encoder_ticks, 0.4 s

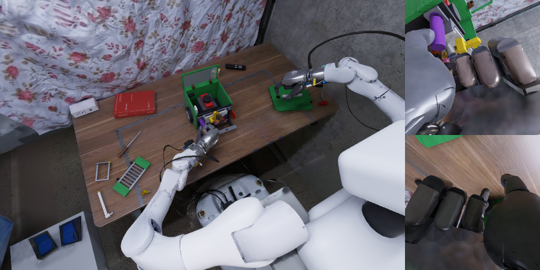R joints -80 -63 27 -115 -19 20 47, 459 -328 191, 0 0 -100, -98 -18 0, 29, tips -63 -142 232, -62 -181 230, -25 -142 141, -5 -144 132, 11 -151 128. L joints 29 68 67 -109 132 16 22, 522 87 116, 98 -13 -17, -8 -96 27, 19, tips -66 150 214, -70 182 219, -35 149 126, -22 154 116, -3 163 109. Camera 30 341 963, 46 -23 -86, -45 -89 0
1139,1329,2355,742,1834,2279,2586,29,-63,-142,232,-62,-181,230,-25,-142,141,-5,-144,132,11,-151,128,2381,2825,2814,804,3551,2235,2300,19,-66,150,214,-70,182,219,-35,149,126,-22,154,116,-3,163,109

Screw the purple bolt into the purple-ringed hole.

1139,1329,2355,742,1834,2279,2586,30,-63,-143,232,-62,-180,230,-25,-142,141,-5,-144,132,11,-151,128,2333,2853,2811,702,3604,2066,2237,0,-66,150,214,-70,182,219,-35,149,126,-22,154,116,-3,163,109
